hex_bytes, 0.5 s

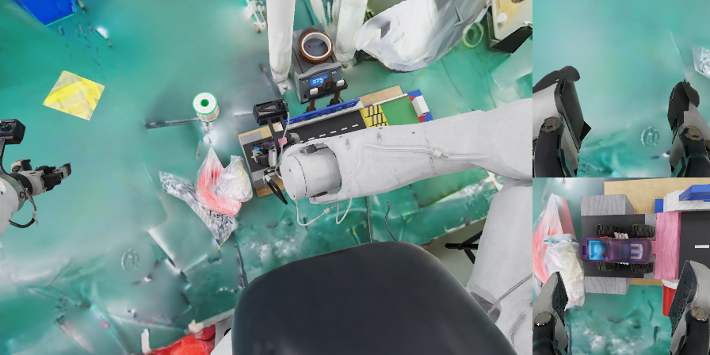R 16 842 260, -28 85 45, 94 15 31, 88. L -457 760 187, -3 87 50, 100 -1 8, 66. Camera 1044, 0 98 22, 100 0 0

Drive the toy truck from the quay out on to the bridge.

7F27C483C8057C380343F80080080080080080073B
